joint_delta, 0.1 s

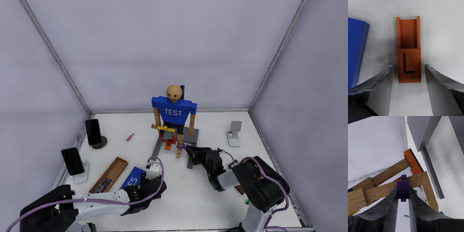R joints 23 104 29 58 1 103, 393 -104 98, 89 36 -28, -33 10 -94, 15. L joints -60 87 35 -3 -34 -38, 225 78 29, 73 -12 -68, -18 -98 -2, 43. Camera -79 -18 836, 69 -1 -72, -2 -100 0

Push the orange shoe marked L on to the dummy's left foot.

R500500500500500500485 L497494499514501501500
